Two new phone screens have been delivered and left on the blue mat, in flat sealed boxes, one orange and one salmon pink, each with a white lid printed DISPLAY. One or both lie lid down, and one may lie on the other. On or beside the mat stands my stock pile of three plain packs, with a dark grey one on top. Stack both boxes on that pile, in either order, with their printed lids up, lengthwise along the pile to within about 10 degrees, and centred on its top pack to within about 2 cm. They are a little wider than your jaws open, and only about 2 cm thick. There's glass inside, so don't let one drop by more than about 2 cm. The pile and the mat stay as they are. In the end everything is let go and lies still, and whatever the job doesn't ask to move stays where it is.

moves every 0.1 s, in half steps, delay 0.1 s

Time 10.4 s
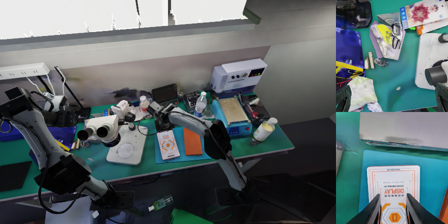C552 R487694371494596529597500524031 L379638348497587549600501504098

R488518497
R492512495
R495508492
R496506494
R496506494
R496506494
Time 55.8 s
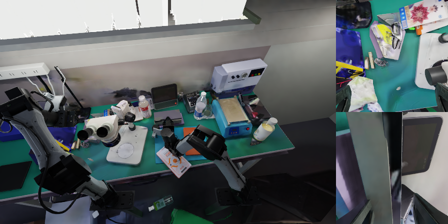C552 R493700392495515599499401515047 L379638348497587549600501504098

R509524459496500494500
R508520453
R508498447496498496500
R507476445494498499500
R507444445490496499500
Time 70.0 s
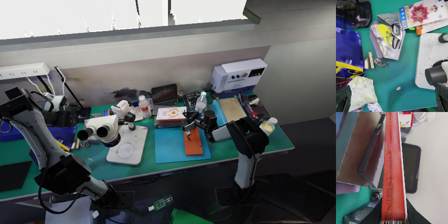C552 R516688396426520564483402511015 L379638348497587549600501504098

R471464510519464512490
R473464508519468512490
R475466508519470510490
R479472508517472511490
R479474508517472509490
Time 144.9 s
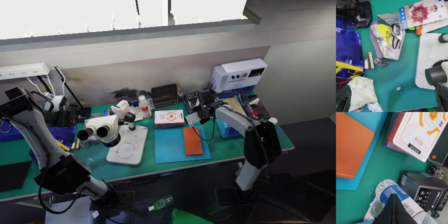C552 R534687387480589541451454574000 L379638348497587549600501504098

R528540474463522471500
R524538476466520473500
R520538476466520473500
R518534476472516478500
R514530477479510484500
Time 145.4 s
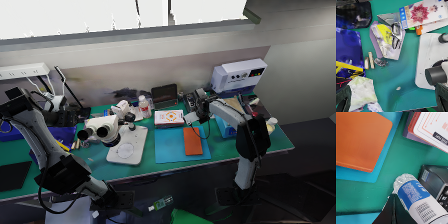C552 R538689386495595530454471584000 L379638348497587549600501504098

R510524479483506489500
R505520486487504493500
R501518492490504495500
R499518494492502497500
R499518494492502497500
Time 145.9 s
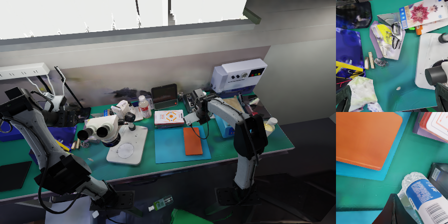C552 R539691384500597525456478587000 L379638348497587549600501504098

R499512494
R498504498
hold
hold
hold
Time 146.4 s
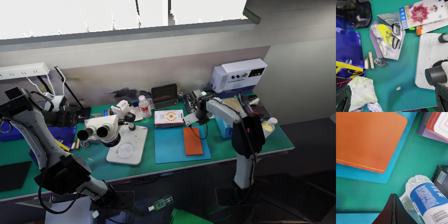C552 R539692383502597522456481588000 L379638348497587549600501504098

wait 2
R497522516500486498500
R493544533498472494500
R492564543495464492500
R490570545496460494500
R493560533498470498500
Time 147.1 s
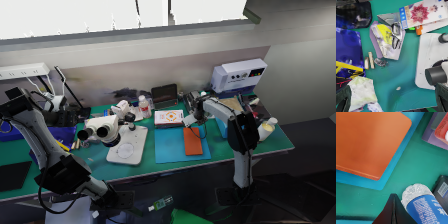C552 R537702387503598518444487582000 L379638348497587549600501504098

R496550526502482502500
R500544520504490504500
R503552514504494504500
R505546494498496502500
R508534481494498502500
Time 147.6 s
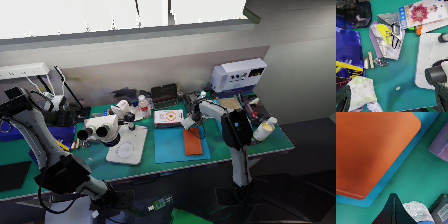C552 R536711389502598519439486578000 L379638348497587549600501504098

R508516471492498503500
R509506461490498503500
R510500451490498503500
R513498437486498503500
R519498420480496502500
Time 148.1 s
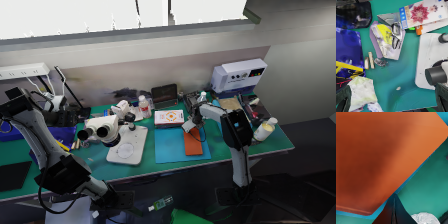C552 R537712387502598519439486578000 L379638348497587549600501504098

R520500408476494500500
R520504398474492498500
R519506392470492497500
R514510384468490497500
R512512381468488497500
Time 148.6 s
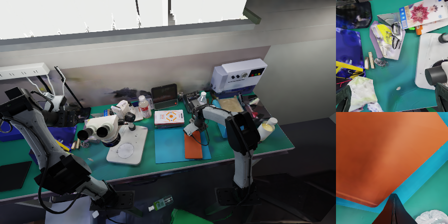C552 R539711379501599517438487577000 L379638348497587549600501504098

R512514375468488499500
R511516371466488499500
R509516371466488499500
R507516373468488499500
R505512373468490499500
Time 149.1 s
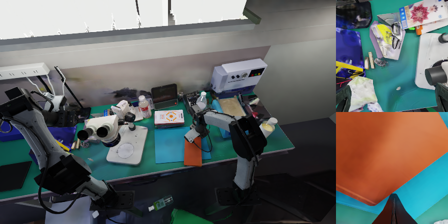C552 R539711368501599513434491575000 L379638348497587549600501504098

R502510377470490501500
R504506403474494502500
R506502427478496502500
R506500447482498502500
R506500453484500501500
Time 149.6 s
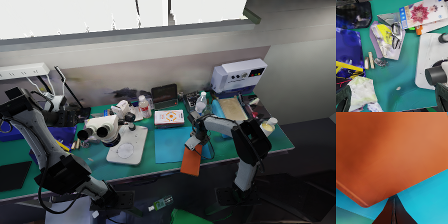C552 R539712357501600506431496572000 L379638348497587549600501504098

R514496473484500501500
R523490492484498501500
R521450490489488491500
R515410493498478482500
R507418485504466474514
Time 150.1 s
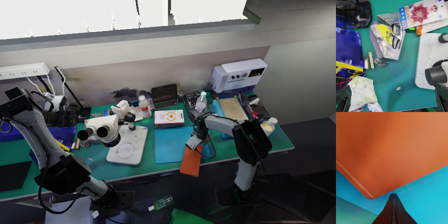C552 R540707356504600501429502570000 L379638348497587549600501504098

R508438475503460468506
R509466465501458462505
R513480465501458460500
R509486469501458460506
R509490469501458460505
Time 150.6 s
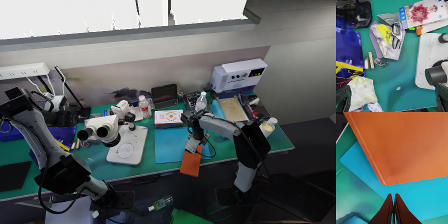C552 R537700348521598504415516550007 L379638348497587549600501504098

R508492471503458460505
R508496471503458460500
R508498471505458459500
R510498471507456459500
R512500471506456457506
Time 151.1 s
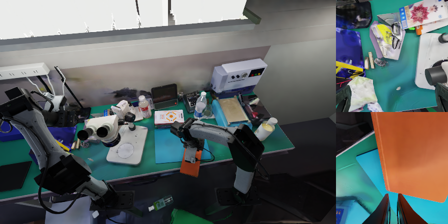C552 R534699341537592514409533527012 L379638348497587549600501504098

R516500471508456457506
R516500473508456457506
R516498475510456457500
R512496475510456457505
R512496477510456457500
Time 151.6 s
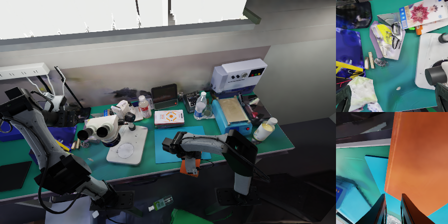C552 R532700333549582531413550504021 L379638348497587549600501504098

R512496477513454459500
R512494479515454461500
R510492479517454460505
R506492481517454462505
R507490483519454462506
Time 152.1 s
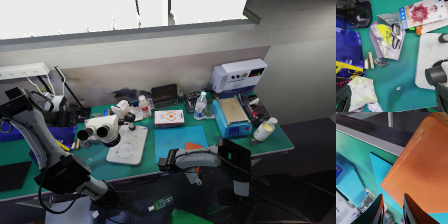C552 R530701326551571548424563487026 L379638348497587549600501504098

R507490483519454464500
R505488486519454464500
R503488486519456464500
R501486488519456466505
R501486488521456466505
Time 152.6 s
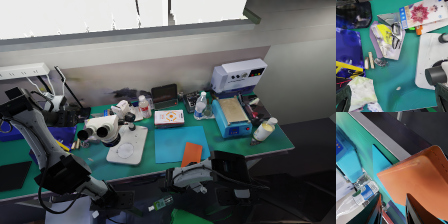C552 R528701318544558569441576474032 L379638348497587549600501504098

R501486488521458468505
R499486490521458468500
R499484490522460470500
R499484492522460472500
R497484492522460474500
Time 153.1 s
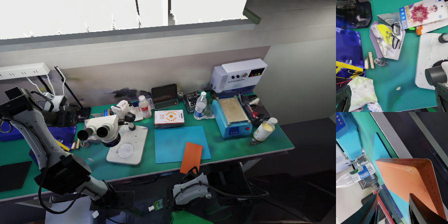C552 R526701313531546583457585469037 L379638348497587549600501504098

R497484492522460474500
R493486491522462476506
R491486491522462476506
R491490493522462476505
R494490495522462476500
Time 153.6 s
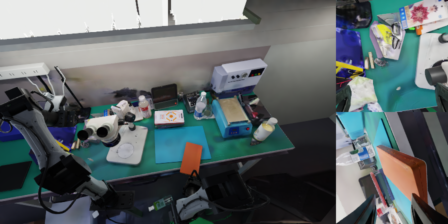C552 R525701308516536592472591469043 L379638348497587549600501504098

R492494497522464478500
R488500495522464478500
R486506495524466480500
R485508493524466480500
R488512497525472484500
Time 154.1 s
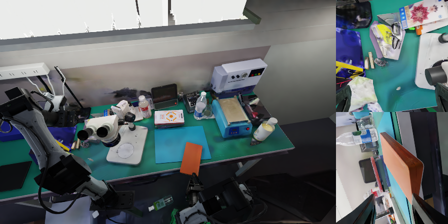C552 R524703305501525597487596475044 L379638348497587549600501504098

R490516501523478488500
R492518505521484490500
R493514507519486492500
R488510503517488493500
R488500503513488493500
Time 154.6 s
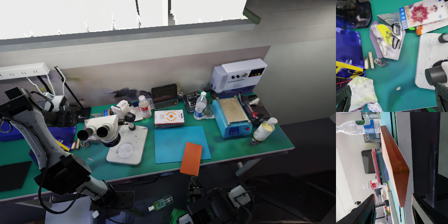C552 R524709305496516599492598484044 L379638348497587549600501504098

R490498503513490491500
R494496504513490489500
R494502502515488487500
R496502502515488487500
R494496502513490487500
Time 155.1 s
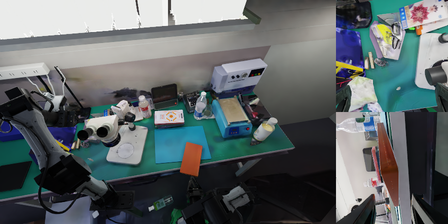C552 R524712305493512599492599488044 L379638348497587549600501504098

R494490504511492489500
R494486504509492489500
R496486504509492487500
R498486504509494485500
R498486504509494485500
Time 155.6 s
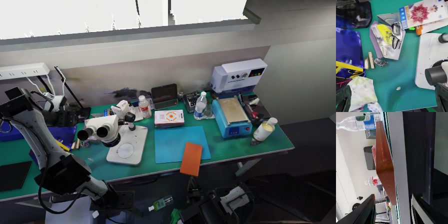C552 R523712305492510599492599489044 L379638348497587549600501504098

R498488504507494487500
R498492504505496492500
R500496504503498494500
hold
hold
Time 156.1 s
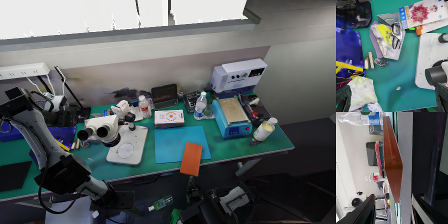C552 R522710305489507599498600492044 L379638348497587549600501504098

hold
hold
R503504516
R506508530502500498500
R504508542
R498510546
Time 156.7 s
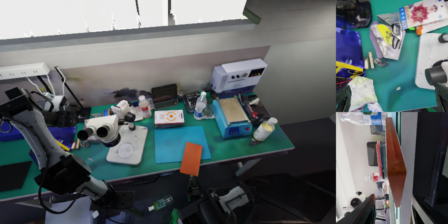C552 R524710309490506599501600494044 L379638348497587549600501504098

R490512543499498506500
R485510541497496508500
R484506525497496510500
R483502511497496512500
R480498500497496514473
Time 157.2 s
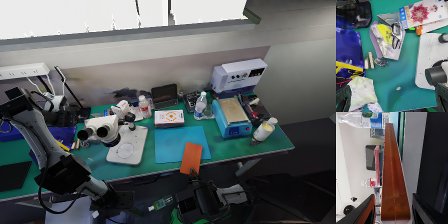C552 R525712316491506599505600495044 L379638348497587549600501504098

R484496497497496512473
R486492497497498512468
R486490497497498514481
R486490497495500514482
R488486497495500514482
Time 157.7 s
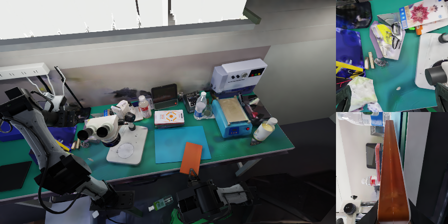C552 R524711316490505599506600495019 L379638348497587549600501504098

R488458497495500514482
R488432499497500512490
R492440499497500508490
R496458500
R498480500
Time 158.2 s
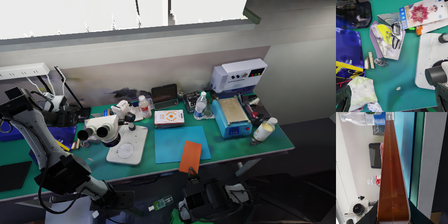C552 R523704316489507599499600493019 L379638348497587549600501504098

R498490500
R496490500
R496490500
R496490500
R498492500
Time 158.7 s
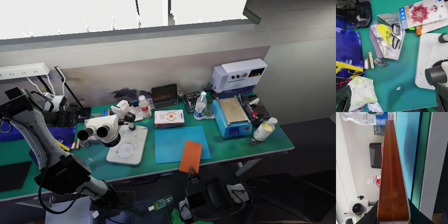C552 R523703316489507599501600493019 L379638348497587549600501504098

R498494500
hold
hold
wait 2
R500482500495502516490
R500464500491502533490
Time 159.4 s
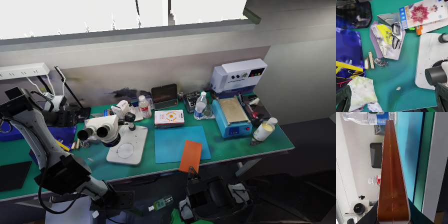C552 R523702316490507599499600493019 L379638348497587549600501504098

R500452500486504545490
R502456500486504551490
R500466500486504551490
R500472500486504551490
R500470500487506555490
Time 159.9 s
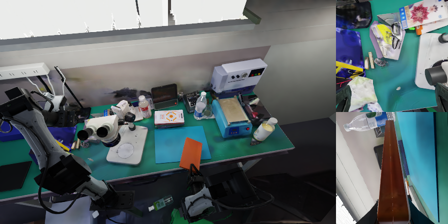C552 R523691316489512599471595485019 L379638348497587549600501504098

R498468500487506559490
R496470500489506559490
R496468500489504559490
R496468498489504559490
R496468498489504561490
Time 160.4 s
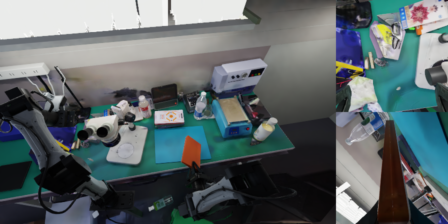C552 R523683316488516598441578479019 L379638348497587549600501504098

R494470499489504561490
R492470499489504561490
R492470499489504561490
R490470499489504563490
R488472499489504565490
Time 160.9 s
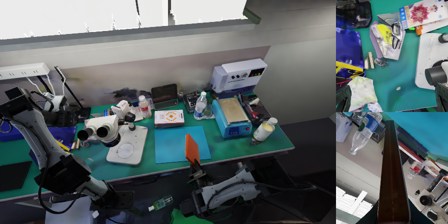C552 R524675316485519597419554477019 L379638348497587549600501504098

R486472499488504567490
R484472499488504569490
R482472498488504569490
R482476498488504567490
R482476500488502569490
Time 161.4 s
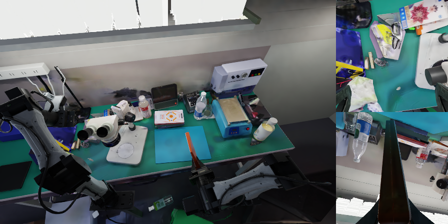C552 R525669317481521596406523476019 L379638348497587549600501504098

R480476500486502571490
R480476502486502571490
R474476500486500569490
R474478500486500567490
R472478500485498565490
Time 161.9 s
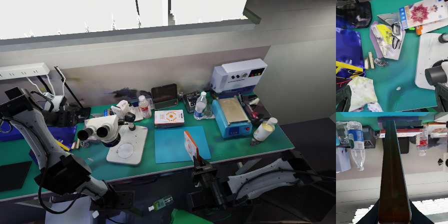C552 R526666318475522594403489477019 L379638348497587549600501504098

R468476501485498563490
R468476503485498561490
R466472503485498561490
R466472505485496563490
R466470507483496564490
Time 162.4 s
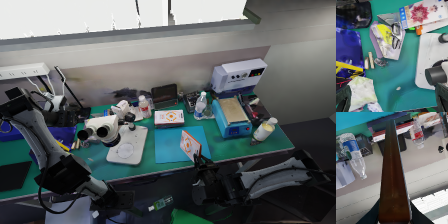C552 R526665320468523592409465478019 L379638348497587549600501504098

R465468509482494568490
R461464511480492570490
R459464517478488572490
R458460522478486574490
R454454526480484574490
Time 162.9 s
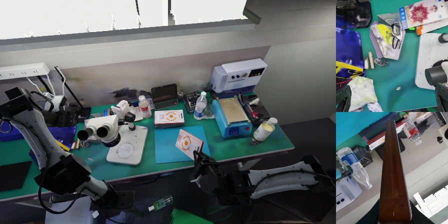C552 R526666324462525589420442483019 L379638348497587549600501504098

R452450524482482572490
R450448524484480570490
R450444524486478567490
R448440524489476565490
R448436526491476563490
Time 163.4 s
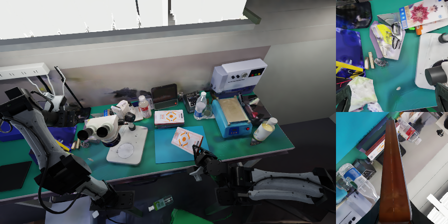C552 R525668332455529585433427489019 L379638348497587549600501504098

R448432526493476563490
R446428529495476563490
R446426531497476562490
R447424533501476560490
R447420537503476560490
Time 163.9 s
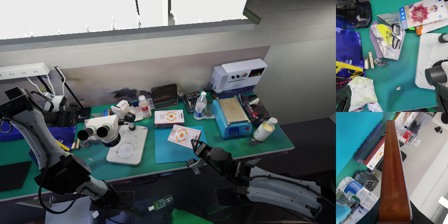C552 R523670340447532579444418496019 L379638348497587549600501504098

R447414541505474560490
R446406545507474562490
R444400549511472561490
R442390555515472561490
R441378561517470561490
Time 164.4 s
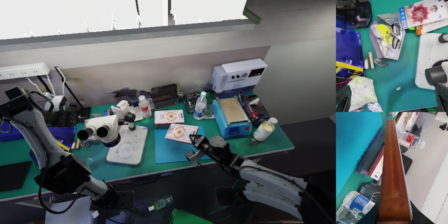C552 R522675349440536572453412505019 L379638348497587549600501504098

R444368545525474556490
R448364524530478552490
R449372532530476550490
R453382558524476550490
R453390586522474548490
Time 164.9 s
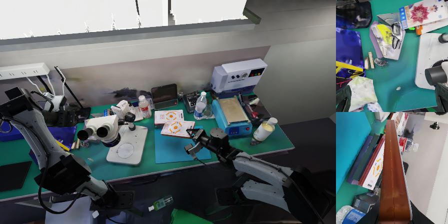C552 R518673357431531566464407507019 L379638348497587549600501504098

R454390592522472550490
R453384562528472546490
R453390558530470544490
R453398560530468542490
R459406556529472538490
